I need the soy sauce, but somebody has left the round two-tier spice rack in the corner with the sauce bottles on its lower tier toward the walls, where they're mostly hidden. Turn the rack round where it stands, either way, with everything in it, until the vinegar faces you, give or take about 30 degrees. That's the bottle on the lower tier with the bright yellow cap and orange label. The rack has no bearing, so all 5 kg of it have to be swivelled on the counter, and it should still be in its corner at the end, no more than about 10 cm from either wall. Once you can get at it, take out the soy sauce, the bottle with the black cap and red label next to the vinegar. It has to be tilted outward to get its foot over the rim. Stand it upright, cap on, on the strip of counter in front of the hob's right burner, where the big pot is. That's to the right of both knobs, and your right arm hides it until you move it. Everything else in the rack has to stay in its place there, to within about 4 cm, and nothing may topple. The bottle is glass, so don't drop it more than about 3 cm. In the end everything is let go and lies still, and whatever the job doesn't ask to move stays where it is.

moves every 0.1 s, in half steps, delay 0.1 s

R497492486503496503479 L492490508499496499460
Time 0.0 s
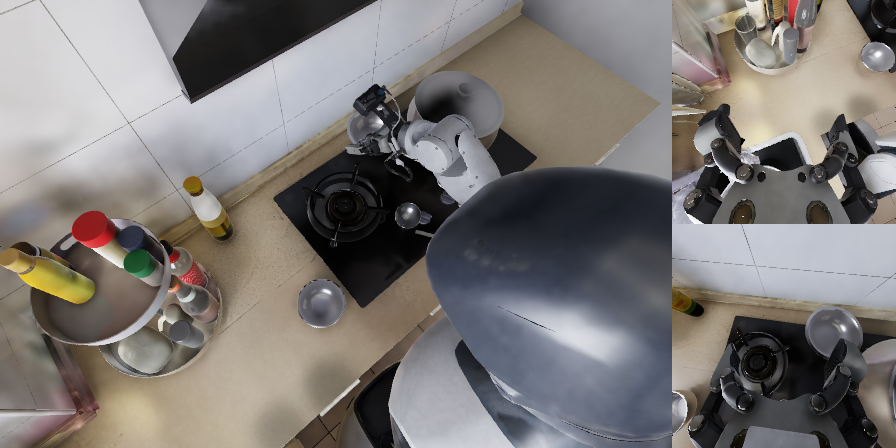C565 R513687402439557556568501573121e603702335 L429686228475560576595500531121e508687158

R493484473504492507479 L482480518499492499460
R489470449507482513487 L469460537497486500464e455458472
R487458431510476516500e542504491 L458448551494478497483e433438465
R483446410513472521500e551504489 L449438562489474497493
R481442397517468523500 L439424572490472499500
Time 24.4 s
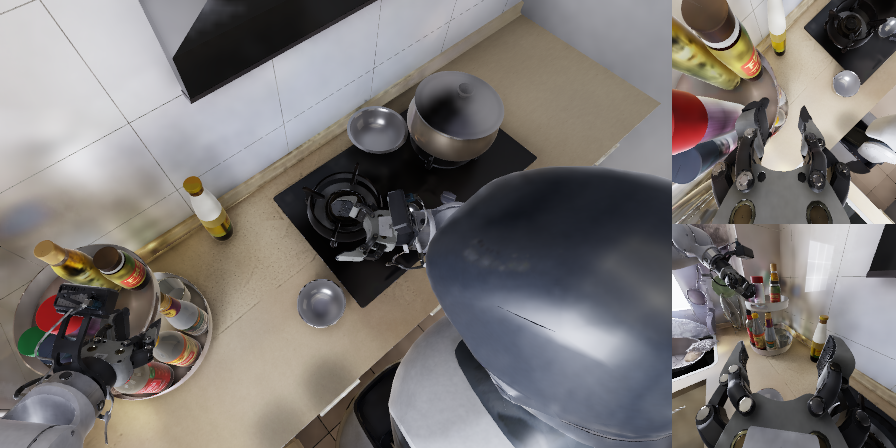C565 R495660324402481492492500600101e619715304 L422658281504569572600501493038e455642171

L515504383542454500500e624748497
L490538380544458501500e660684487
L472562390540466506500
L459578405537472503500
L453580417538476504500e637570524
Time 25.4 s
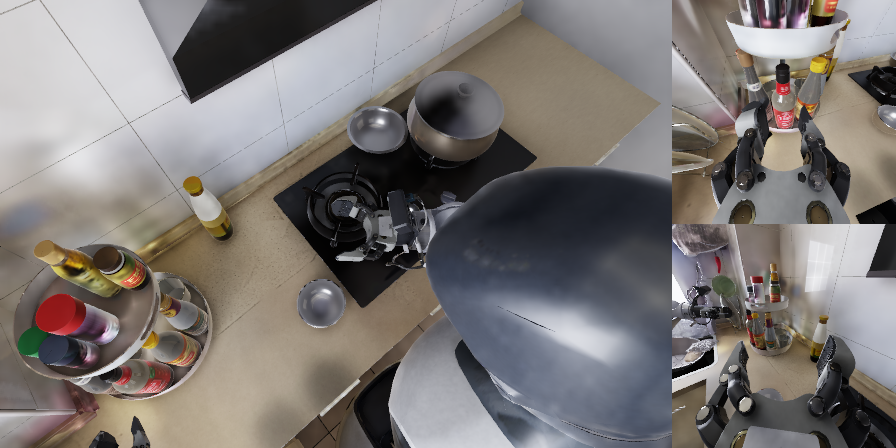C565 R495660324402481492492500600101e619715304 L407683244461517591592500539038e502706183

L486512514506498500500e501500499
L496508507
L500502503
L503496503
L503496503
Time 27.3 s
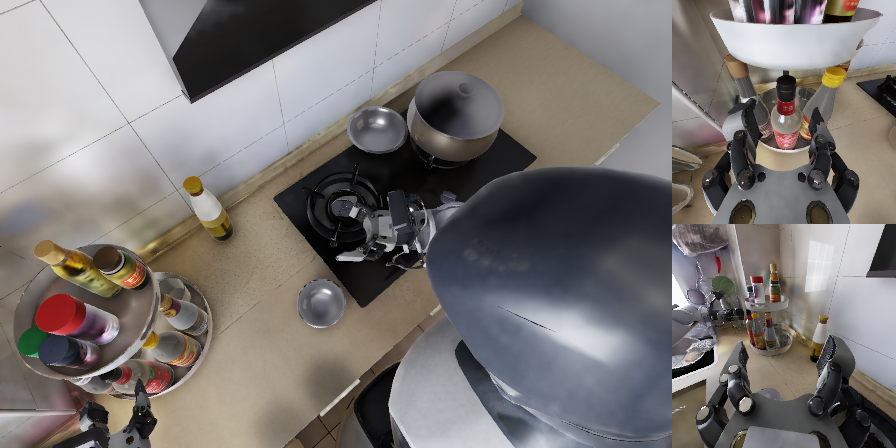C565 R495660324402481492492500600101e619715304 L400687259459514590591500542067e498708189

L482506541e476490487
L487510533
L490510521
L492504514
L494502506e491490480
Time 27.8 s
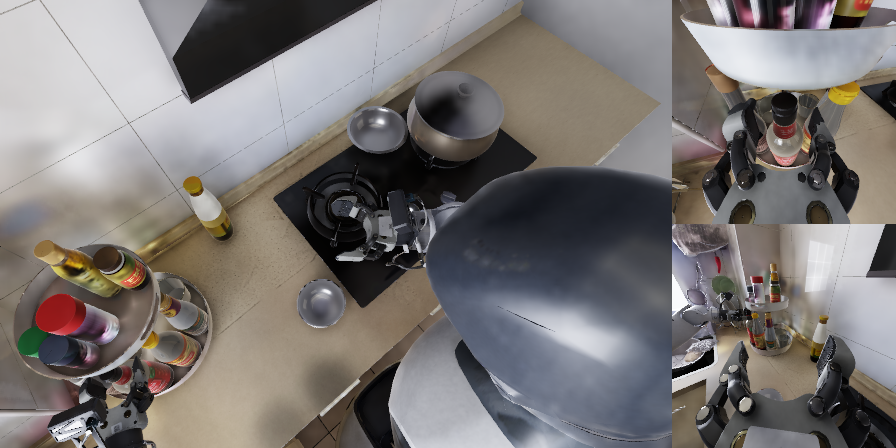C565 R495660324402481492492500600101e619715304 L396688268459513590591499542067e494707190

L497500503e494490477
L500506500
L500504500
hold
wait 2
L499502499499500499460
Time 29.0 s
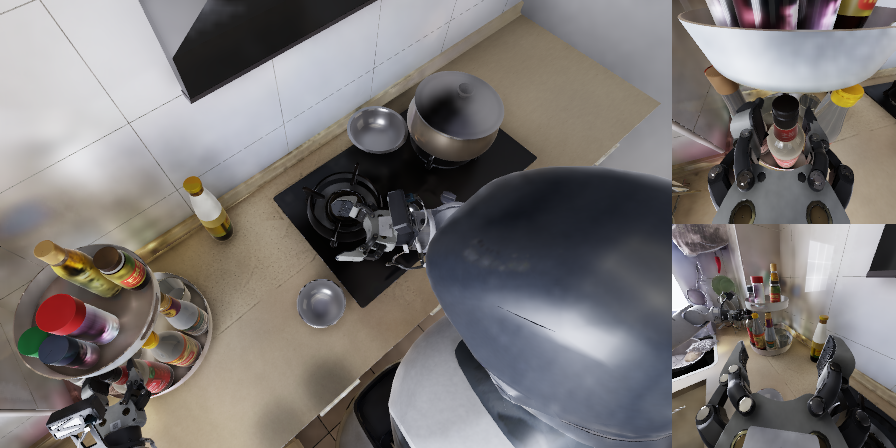C565 R495660324402481492492500600101e619715304 L396688268459513590591499542050e493706188

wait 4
R500500500500500500505 L503498494503500500490
R500500500500500500505 L506496489506500503490
L508494480513500504490
L508490475517498506490e524494473
L508480469518498507490e523490463
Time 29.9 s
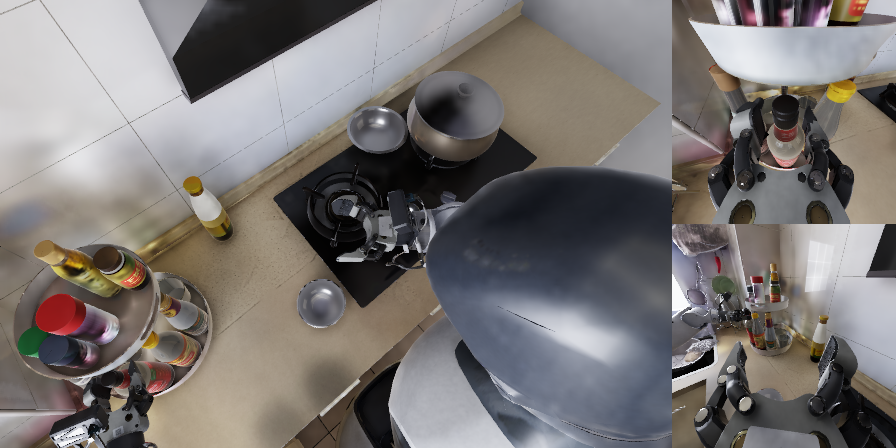C565 R495660324402481492492500600105e619715304 L397687266459507591591499542050e495707187

L513476467517500508490
L508460472514500506490
L504450479508498503490e497478458
L507442479e491468443
L514450477497502503490
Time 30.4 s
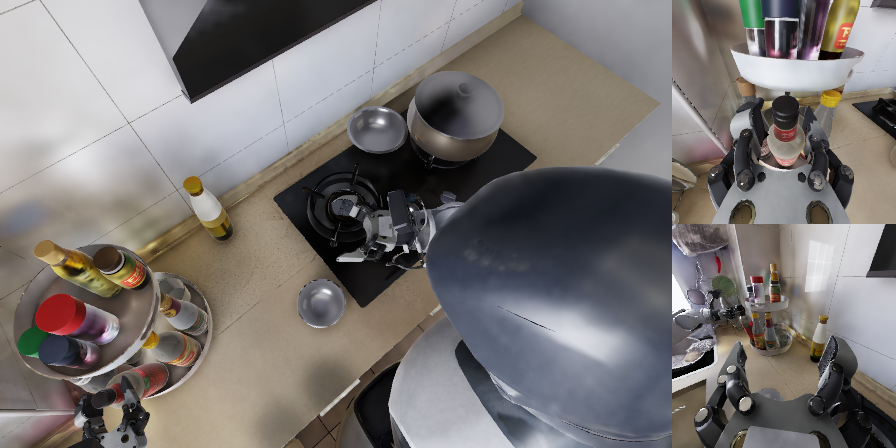C565 R495660324402481492492500600105e619715304 L399679259457495590590497543050e499703179

R499506499 L516464465493502499490
R499514496500500497500 L518472456490500499490
R497530492500498494500 L521484450487510499490
R497538489500498494500 L527486448486520497490
R497550486500498492500 L544490473486526497490e489430429
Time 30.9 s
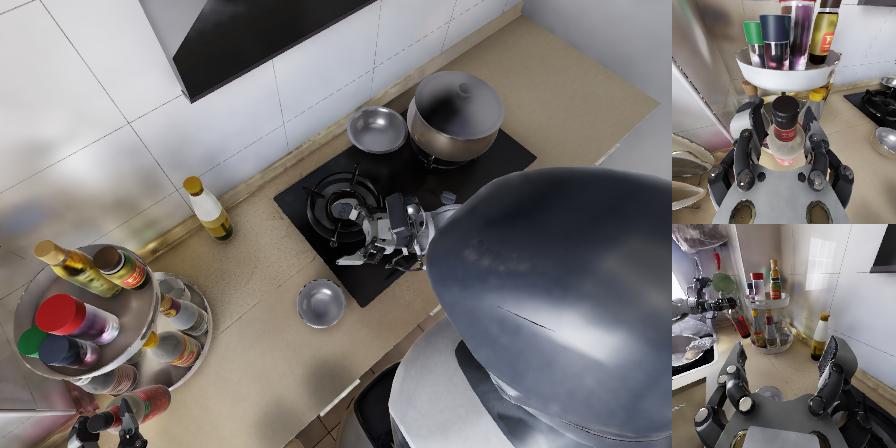C565 R495663323402482492491499600105e620714303 L404674249464504593593498537050e499695167

R497558483500498492500 L568490503487530499490e493432439
R497562483500498492500 L588490537492534500490
R497562483500498492500 L596488556493532501490
R496562482500498492500 L598488569496532501490
R496562482500496492500 L598486572499530501490
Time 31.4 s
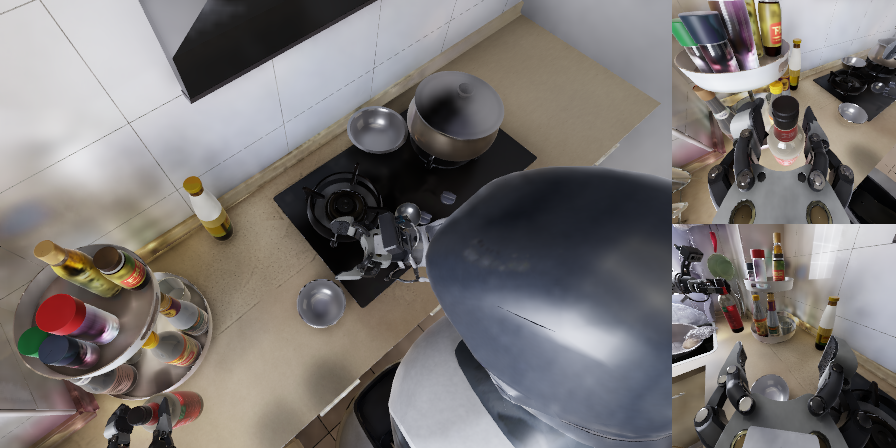C565 R494676319401488490490499600105e625714299 L423672254489513599599499511050e497683156

R497562483500496492500 L593488576500528500490
R496560484501498490500 L593488579500528500490
R496560482500498489500 L588488585500526500490e458486503
R497560480500496492500 L585488588500524500490e446486509
R499554484499498493500 L581490592501522501490
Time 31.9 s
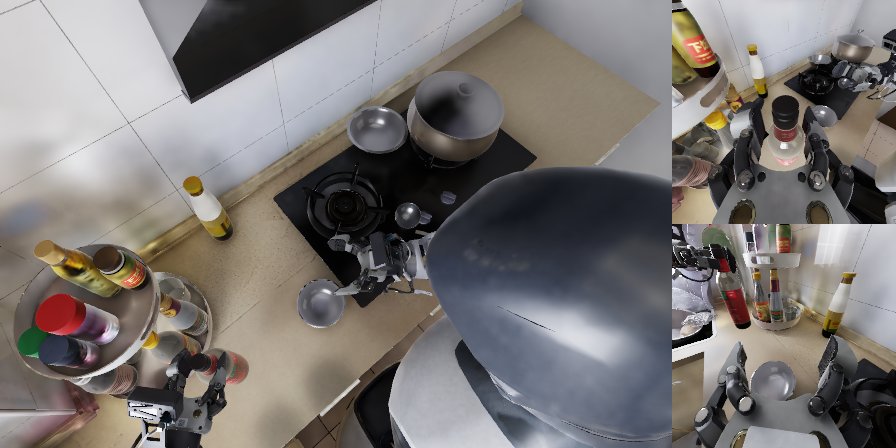C565 R493691315401496488488499599105e628713297 L446671274512515598599499488050e490681157

R499548487499498493500 L578488595501520501490
R499534490 L577488596503520500490
R499524493501498496500 L577488593504520501490
R500514494 L569490586501518501490
R500506497 L565488579501516501490
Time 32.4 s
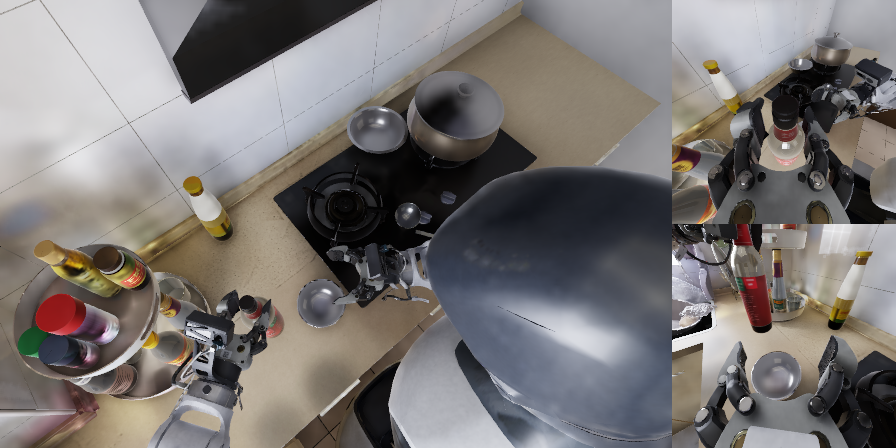C565 R493699313401500487487500599105e629712296 L463670298527515595596498473050e473679165

L552490566503514503490
L544490558501512501490
L530490544503508500490
L526488534503506500490
L516492524
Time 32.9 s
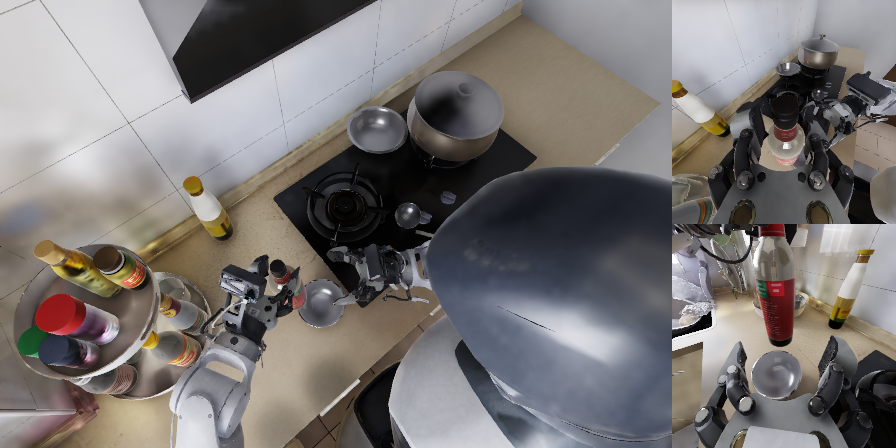C565 R493700313401500487487500599105e629712296 L475670312536516592593499463050e460679177

L510490516
L503492508
L500492503
L499494501
L499494501
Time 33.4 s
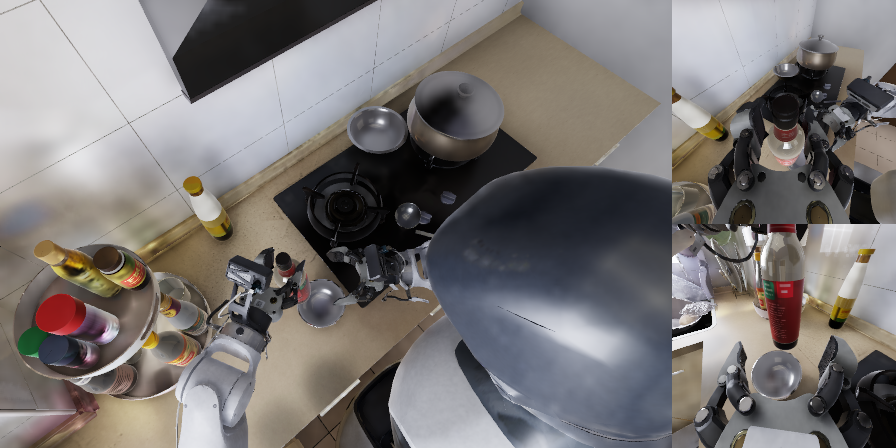C565 R493700313401500487487500599105e629712296 L477669315537516592593499463050e459681181

L499494501
L500494500
L500494500
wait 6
R487500499
R473500496
R453500493
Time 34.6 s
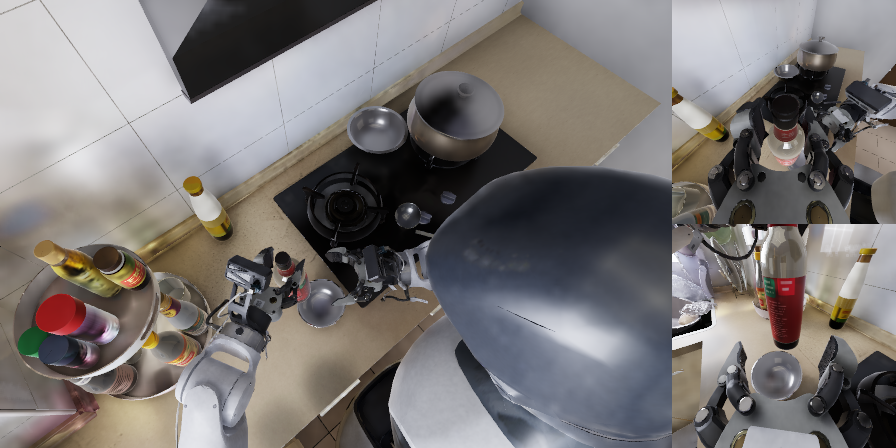C565 R491700312401501486486499599105e627713297 L477669315537515592593499463050e459681181

R439498490
R434496490
R432494492
R442496493
R452494494
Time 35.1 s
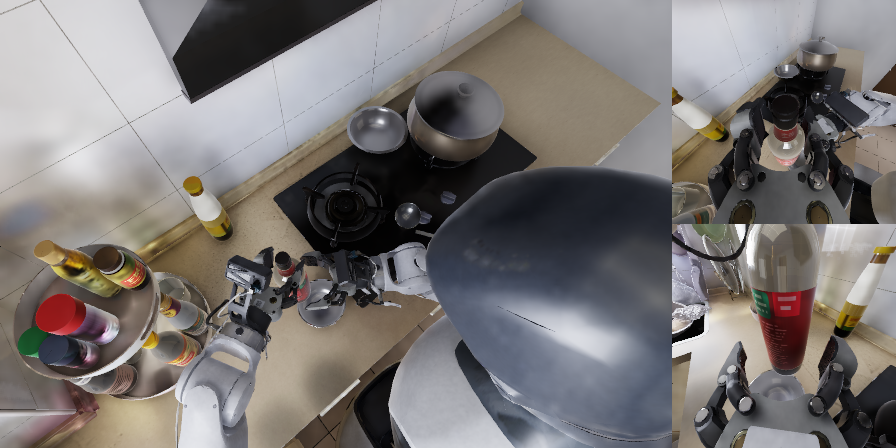C565 R477701310401501486486499599105e614716297 L477669315537515592593499463050e459680181

R467496496
R477496497
R489498500
R496498501
hold
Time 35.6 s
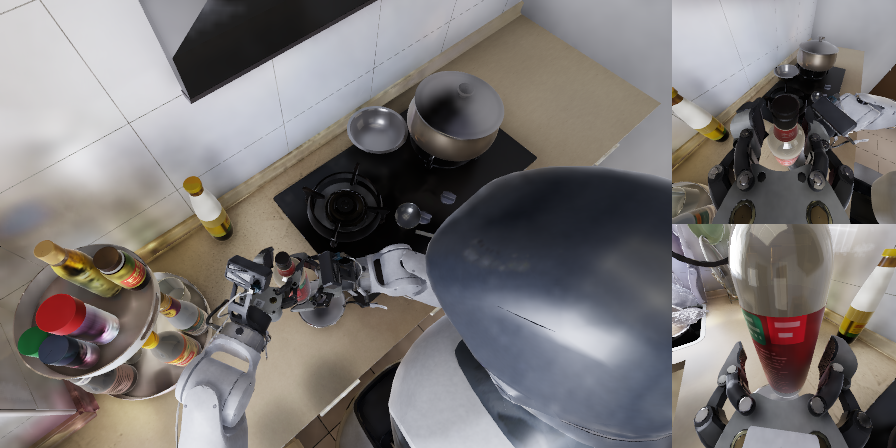C565 R470700309401500486486499599105e608717298 L477669315537515592593499463050e459680181

hold
R500500500500502500460
R500500500500502500460
R500500497499500501460
R500500500499500501460
